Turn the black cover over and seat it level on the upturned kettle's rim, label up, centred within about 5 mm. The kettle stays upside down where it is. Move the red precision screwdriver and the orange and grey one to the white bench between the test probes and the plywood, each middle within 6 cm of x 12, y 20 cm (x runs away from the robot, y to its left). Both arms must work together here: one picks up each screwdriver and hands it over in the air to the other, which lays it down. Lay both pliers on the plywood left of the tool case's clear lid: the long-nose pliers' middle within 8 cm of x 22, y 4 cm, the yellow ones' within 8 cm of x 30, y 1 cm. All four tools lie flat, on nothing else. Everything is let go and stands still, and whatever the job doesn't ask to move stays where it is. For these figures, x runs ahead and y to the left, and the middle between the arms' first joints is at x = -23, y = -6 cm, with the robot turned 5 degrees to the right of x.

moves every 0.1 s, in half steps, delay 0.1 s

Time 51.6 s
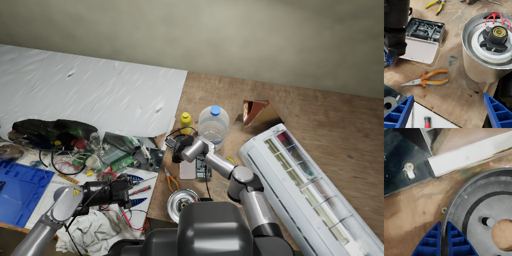C561 R474786364457586526554501584007e547703301 L449726301573565522529500404077e384672222

R502472494 L501498506501498496500
R502442487 L501496513503496492500
R500444488 L501498513502498494500
R497444486499498509496 L500498512502498494500
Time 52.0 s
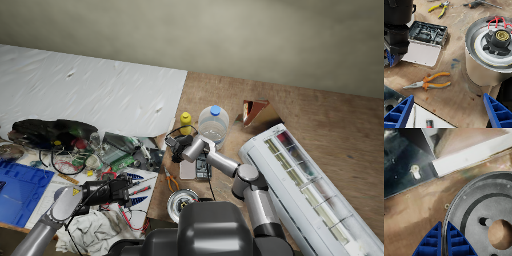C561 R474779362458587526555502584005e552701303 L450726303574562524530501405077e384673222

R496436481496500514496 L501498513503498492500
R496434481496500514496 L501500513502496494500
R493434478493498517496 L501500513502496494500
R493432474491498521496 L502498511503498492500
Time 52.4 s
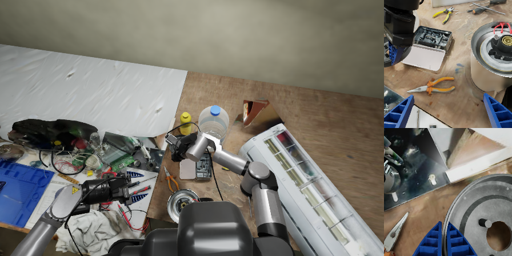C561 R473765357448583522554511583005e562698304 L450725306577558527532501405077e383673223

R495430475490500522496 L502498511502498494500
R497458486494498513496 L502498508
R497458486496498514496 L502498508502498497500
R495442475491500521496 L501498513503498492500
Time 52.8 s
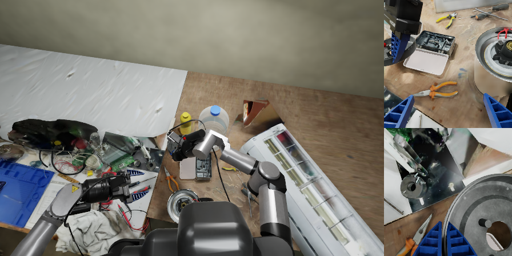C561 R472755353439577517552523582005e570697304 L450725308578555529533502406077e383674224

R496436476490500522496 L501498513503498492500
R499436476488500526496 L500500514502498494500
R500432474489500528496 L502498516503496492500
R501452484493500522496 L501498513502496494500
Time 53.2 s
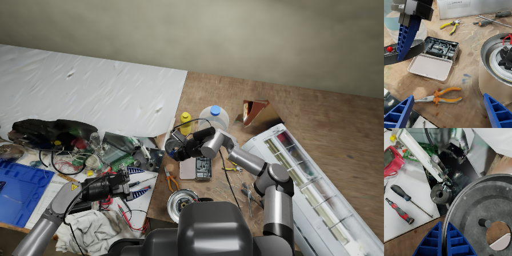C561 R471743347427568511547538580005e576698303 L450724310580551531535502406077e383675226

R503454481492500523496e526526481 L501498513503498492500
R506446473487502530496 L502498518504498491500
R511444472485502533496 L503498521502496489500
R513450473485502533496 L502496518504496491500
